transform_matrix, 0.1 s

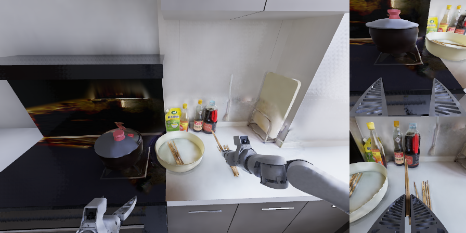R 602 -240 108, 82 7 -57, 7 -100 -1, 10. L 378 250 67, 87 0 -50, 0 -100 0, 119. Base. Camera 48 26 642, 87 0 -50, -1 -100 0
right matrix: 0.573 0.074 0.816 0.602 0.035 -0.997 0.066 -0.240 0.819 -0.010 -0.574 0.108; gripper: 0.010
left matrix: 0.498 0.002 0.867 0.378 -0.002 -1.000 0.004 0.250 0.867 -0.004 -0.498 0.067; gripper: 0.119
base: 0.000 0.000 0.000

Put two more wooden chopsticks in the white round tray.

right matrix: 0.547 0.100 0.831 0.611 0.048 -0.995 0.089 -0.216 0.835 -0.008 -0.550 0.129; gripper: 0.004
